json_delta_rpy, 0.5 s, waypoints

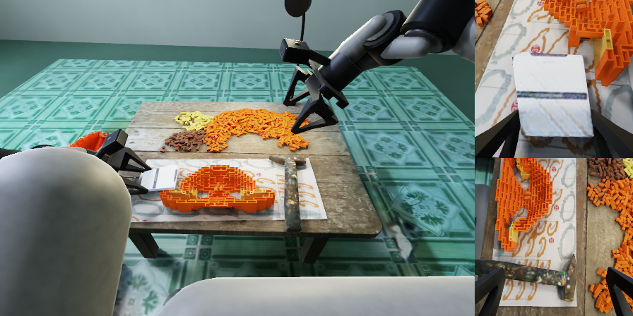R 458 -50 184, 0 59 -81, 100 2 2, 89. L 421 284 25, 8 -82 -57, -99 -10 1, 61. Base. Camera 66 58 459, 70 1 -71, 0 -100 -1

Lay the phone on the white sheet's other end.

{"right": {"position": {"x": -1.9, "y": 0.5, "z": -3.5}, "rotation": {"roll": 0.0, "pitch": 0.5, "yaw": 0.1}, "grip": 1.00}, "left": {"position": {"x": -0.3, "y": -1.0, "z": -6.7}, "rotation": {"roll": -0.1, "pitch": 0.1, "yaw": 0.0}, "grip": 0.44}}
